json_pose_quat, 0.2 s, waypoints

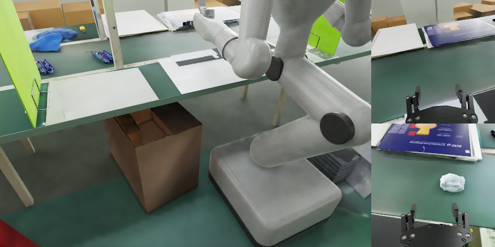R 468 -227 192, 82 12 -55, 13 -99 -2, 71. L 439 221 170, 92 -22 -31, -24 -97 -4, 71. Camera -718 807 553, 71 -33 -62, -42 -91 0
{"right": {"position": [0.468, -0.227, 0.192], "rotation": [0.040, -0.880, -0.055, -0.470], "gripper": 0.071}, "left": {"position": [0.439, 0.221, 0.170], "rotation": [0.056, 0.803, -0.108, 0.583], "gripper": 0.071}}

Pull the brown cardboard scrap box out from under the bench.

{"left": {"position": [0.416, 0.241, 0.164], "rotation": [0.052, 0.808, -0.133, 0.572]}}
